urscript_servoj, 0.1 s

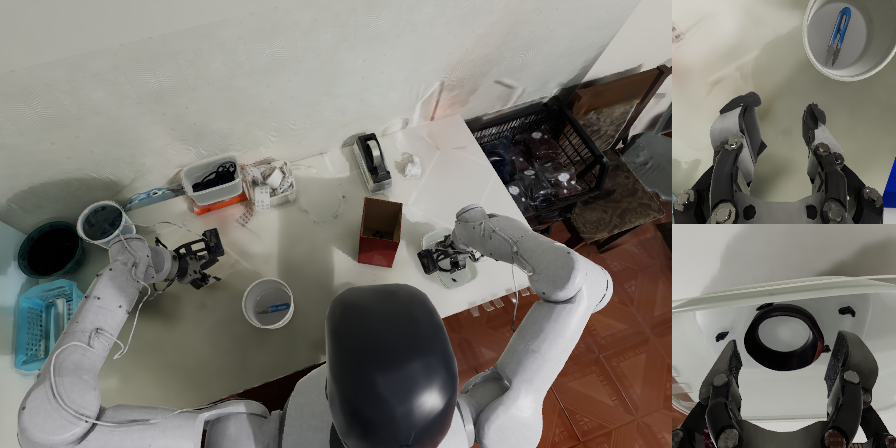R joints -136 59 102 -89 -37 -44 2, 428 -324 23, -2 8 -100, 98 21 -1, 81. L joints 102 30 -93 -97 9 -57 -19, 399 358 192, 15 -45 -88, -94 -33 0, 35. Camera 42 48 1188, 42 -3 -91, -9 -100 -1
servoj([-2.3713, 1.0292, 1.7844, -1.5566, -0.6530, -0.7649, 0.0289]) # right
rq_move(83) # right
servoj([1.7715, 0.5195, -1.6197, -1.6875, 0.1546, -0.9939, -0.3370]) # left
rq_move(180) # left

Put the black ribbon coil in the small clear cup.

servoj([-2.3665, 1.0282, 1.7818, -1.5661, -0.6413, -0.7512, 0.0396]) # right
rq_move(143) # right
rq_move(179) # left
